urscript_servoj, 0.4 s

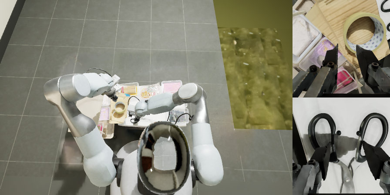R joints 27 91 -101 87 102 -37 13, 349 122 12, 4 17 -98, 98 -20 0, 45. L joints -75 -72 147 -103 -122 27 15, 427 278 192, 0 0 -100, -64 -77 0, 26. Camera 43 46 1288, 35 0 -94, 3 -100 1
servoj([0.4743, 1.5936, -1.7693, 1.5194, 1.7885, -0.6467, 0.2261]) # right
rq_move(130) # right
servoj([-1.3059, -1.2524, 2.5722, -1.8053, -2.1316, 0.4687, 0.2566]) # left
rq_move(184) # left

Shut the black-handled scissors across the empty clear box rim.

servoj([0.4671, 1.5980, -1.7592, 1.5085, 1.7819, -0.6567, 0.2219]) # right
rq_move(255) # right
servoj([-1.3059, -1.2540, 2.5729, -1.8051, -2.1321, 0.4680, 0.2574]) # left
rq_move(183) # left
